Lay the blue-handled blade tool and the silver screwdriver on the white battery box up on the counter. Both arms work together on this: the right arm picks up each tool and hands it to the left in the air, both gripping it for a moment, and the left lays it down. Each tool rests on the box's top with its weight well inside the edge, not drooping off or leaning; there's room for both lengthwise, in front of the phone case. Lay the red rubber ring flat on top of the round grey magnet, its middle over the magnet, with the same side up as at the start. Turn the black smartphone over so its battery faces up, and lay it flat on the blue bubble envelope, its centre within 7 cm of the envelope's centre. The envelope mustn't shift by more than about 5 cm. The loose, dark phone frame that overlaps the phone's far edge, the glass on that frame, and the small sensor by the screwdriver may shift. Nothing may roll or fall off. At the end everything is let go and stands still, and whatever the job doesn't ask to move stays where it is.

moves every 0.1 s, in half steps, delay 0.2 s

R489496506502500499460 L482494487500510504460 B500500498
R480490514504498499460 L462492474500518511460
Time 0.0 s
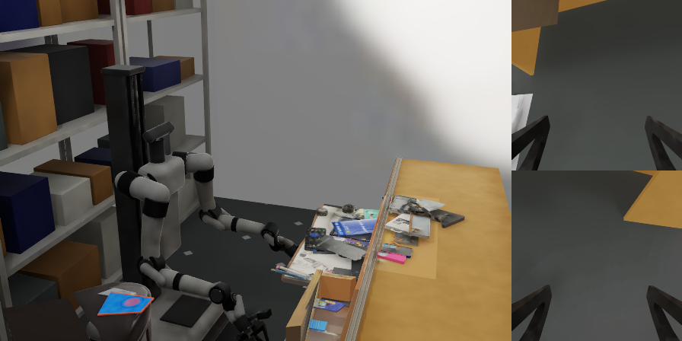C519 R505800632563566459467475409089e399745685 L559795764574565484463520409089e445744798

R459486526508496499460 L436482449501532519460
R441486531511494500463 L410486438504542526480
R429484540513492501480 L405478436508548527500
R423482546513492501494 L407474441510548526500
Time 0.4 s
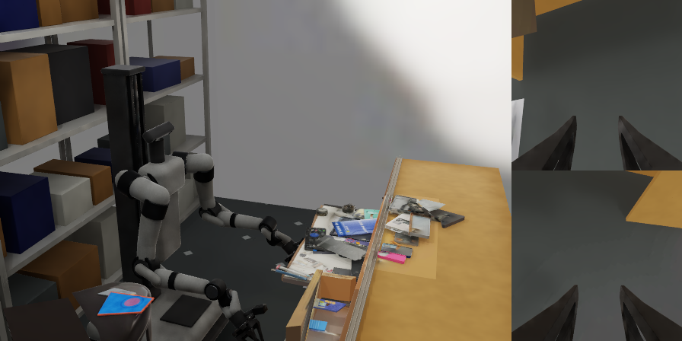C519 R499795636566566463468480407024e391747686 L549789755563572471444517419033e445742804

R422480549515492499500 L410470438511548524500
R421482551515492501500 L417460439512548521500
R425484550514492503500 L415464438515550522500
R431482550513490501500 L418462441518550519500
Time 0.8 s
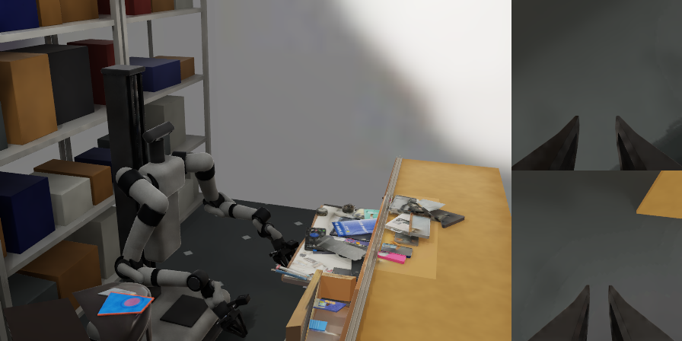C519 R483790644568568472472489405017e375748689 L529784741536584460417510445033e451734813

R443484541513492499500 L426460445518546514500
R450490536511494500500 L431460447518542513500
R465492532509494501500 L448468460514534510500
R471494526507494502500 L465476469511526507500
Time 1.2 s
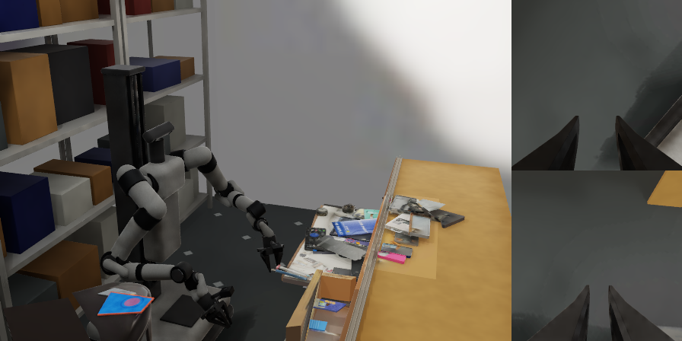C519 R472786651569569480476496403017e363747693 L511777729511592464403503478033e462721814

R481494518504496500500 L478488483510516503500
R485496516 L478492483506512504500
R492500514 L488500492503506503500
R497500508e494494489 L495504498
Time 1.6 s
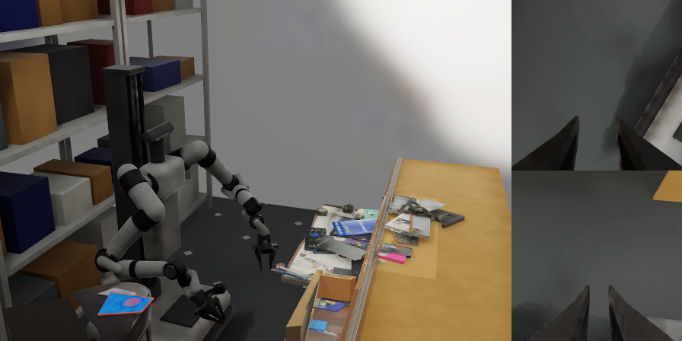C519 R467785654569570482477498403017e358746695 L505773724504595468400502492033e468714811

R500498504e497494486 L494506500
L494506500
L494506500
L494506500
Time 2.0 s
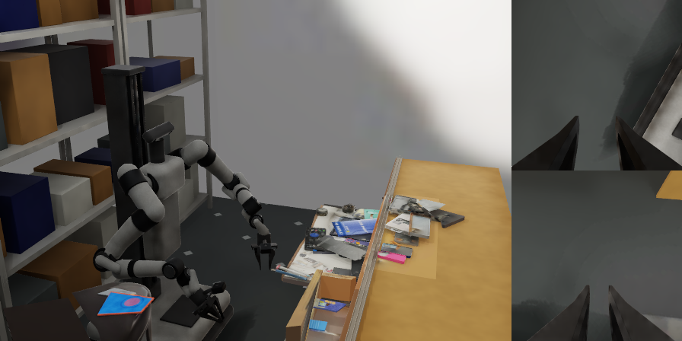C519 R467785655569570483478499403017e357745694 L505773724504595469400502493033e469713811

L496506500
L496504500
L497502499
hold
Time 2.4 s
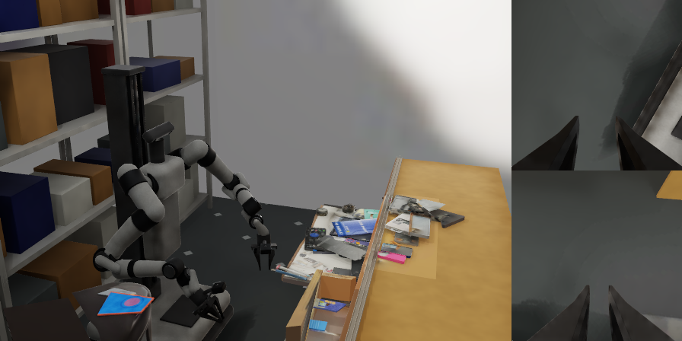C519 R467785655569570484478499402017e357745694 L505773724503595469400501493033e469712810

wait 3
R501486502e502486499 L500486500e500488500
R500472500e502472499 L500472500e500474500
R500462500e502462499 L500462500e500462500
R500458500e502458499 L500456500e500458500
R500456500e502456499 L499456498e500458500
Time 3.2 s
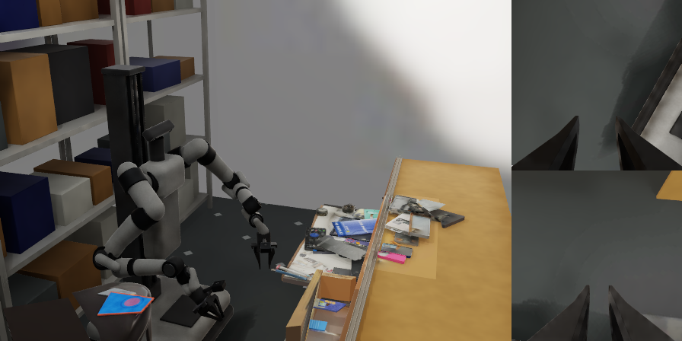C519 R467781655569570484478499402017e357742694 L505770724503595469400501493033e469709810

R500456500e502456499 L499456498e500456500
R500456500e502456499 L500454500e500456500
R500456500e502458499 L502456499e500456500
R500456500e502458499 L502456499e500456500
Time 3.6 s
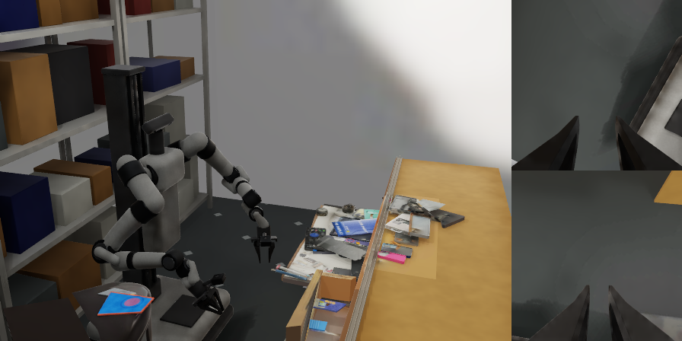C519 R467774655569570484478499402017e357735694 L505763724503595469400501493033e469702810

R500456500e502458499 L502456499e500458500
R501456502e502458499 L500456500e500458500
R500456500e502456499 L500456500e500456500
R501458502e502456499 L500456500e500456500
